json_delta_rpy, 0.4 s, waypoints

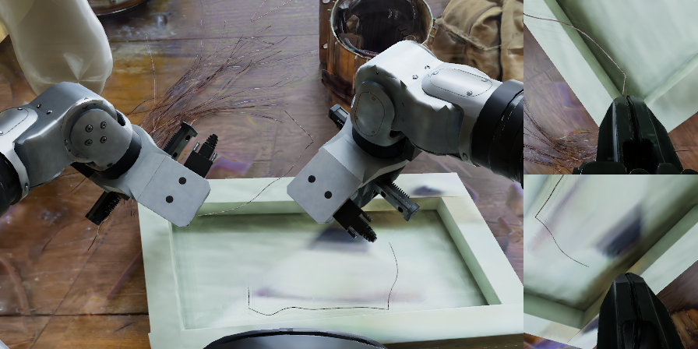R 290 -45 117, -8 10 -99, 71 70 2, 0. L 290 135 105, 0 -33 -95, -81 56 -19, 0. Camera -3 -1 712, 47 8 -88, 4 -100 -6

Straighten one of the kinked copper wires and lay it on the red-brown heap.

{"right": {"position": {"x": 6.1, "y": 2.7, "z": 1.2}, "rotation": {"roll": 1.1, "pitch": -1.2, "yaw": -9.4}}, "left": {"position": {"x": 2.6, "y": 4.4, "z": 2.8}, "rotation": {"roll": -1.0, "pitch": -1.0, "yaw": 8.2}}}
